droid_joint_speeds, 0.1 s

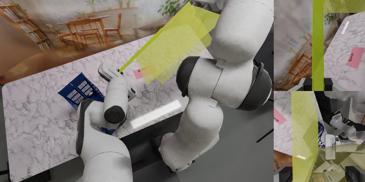R joints 7 18 -60 -78 55 43 136, 447 -413 571, -11 82 -57, -79 28 54, 70. L joints 16 -26 -54 -160 -4 199 72, 419 -63 371, 80 -29 -52, -59 -50 -63, 14. Camera 81 -16 986, 33 -14 -93, -38 -92 0

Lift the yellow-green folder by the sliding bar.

[0.02, 0.02, -0.03, 0.01, 0.02, -0.02, -0.01, 0.10, 0.00, 0.00, 0.00, 0.00, 0.00, 0.00, 0.00, 1.00]
